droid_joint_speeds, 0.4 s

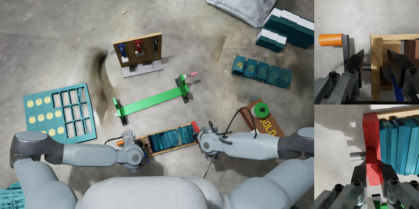R joints -15 35 -83 106 -80 6 -46, 271 -226 70, 26 3 -97, -17 98 -2, 16. L joints 26 -53 76 -107 -110 -20 -70, 229 101 79, 25 6 -97, 23 -97 0, 33. Camera 126 -12 1329, 23 -1 -97, -3 -100 0

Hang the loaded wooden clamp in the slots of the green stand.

[0.00, 0.00, 0.00, 0.00, 0.00, 0.00, 0.00, 1.00, -0.05, -0.04, 0.06, 0.03, -0.06, -0.05, 0.02, 1.00]
